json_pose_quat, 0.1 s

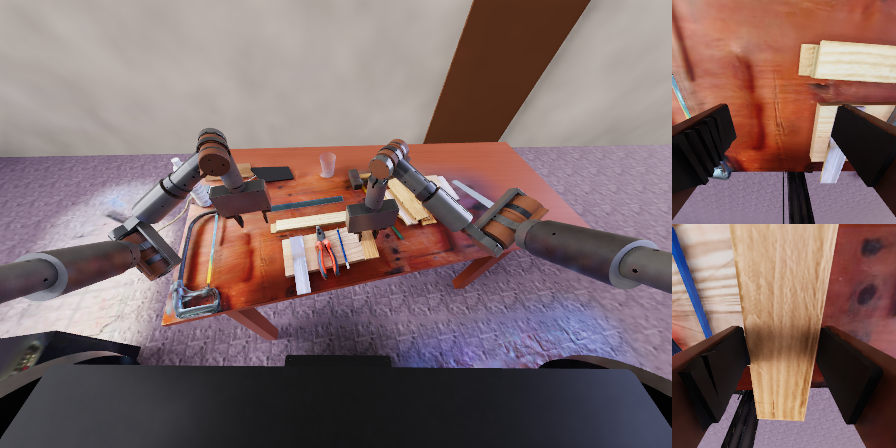R 557 -97 77, 1 0 -100, 18 -98 0, 46. L 581 274 127, 0 -1 -100, 23 -97 1, 72. Base. Head 0 53. Camera 155 -1 678, 60 1 -80, 1 -100 -1
{"right": {"position": [0.557, -0.097, 0.077], "rotation": [0.001, -0.996, -0.092, -0.006], "gripper": 0.046}, "left": {"position": [0.581, 0.274, 0.127], "rotation": [0.003, 0.993, 0.114, 0.001], "gripper": 0.072}, "base": [0.000, 0.000, 0.000], "head": [-0.001, 0.929]}

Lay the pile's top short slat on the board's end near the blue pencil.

{"right": {"position": [0.536, -0.077, 0.066], "rotation": [0.005, -0.998, -0.066, -0.008], "gripper": 0.000}, "left": {"rotation": [0.004, 0.994, 0.113, 0.001]}, "base": [0.000, 0.000, 0.001], "head": [0.000, 0.927]}
